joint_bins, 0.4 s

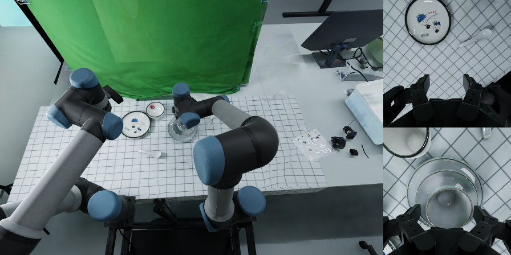R joints -163 -75 115 -129 -90 63, 445 -21 93, -1 0 -100, -72 -69 0, 85. L joints -205 -115 116 -89 -88 18, 334 294 301, -1 4 -100, -68 -73 -2, 55. Camera -118 -45 1088, 47 -2 -88, -3 -100 1

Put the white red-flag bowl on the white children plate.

110 104 141 130 117 101 127 107 161 142 75 140 125 101
